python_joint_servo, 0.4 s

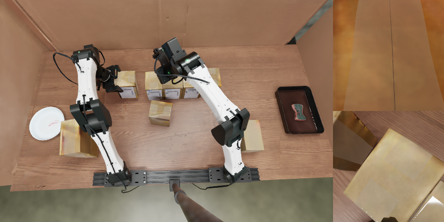R joints 31 126 130 -65 -16 1, 439 67 225, 31 47 -83, 59 -78 -22, 0. L joints 11 135 131 -89 27 -79, 452 267 135, 5 -46 -88, 100 4 3, 81. Camera 34 43 908, 32 0 -95, -3 -100 -1
right.servo_j([0.549, 2.196, 2.270, -1.133, -0.278, 0.017])
right.gripper.move(0.000)
left.servo_j([0.201, 2.363, 2.278, -1.549, 0.463, -1.387])
left.gripper.move(0.081)

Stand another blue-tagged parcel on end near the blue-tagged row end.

left.servo_j([0.182, 2.371, 2.186, -1.504, 0.487, -1.390])
left.gripper.move(0.067)
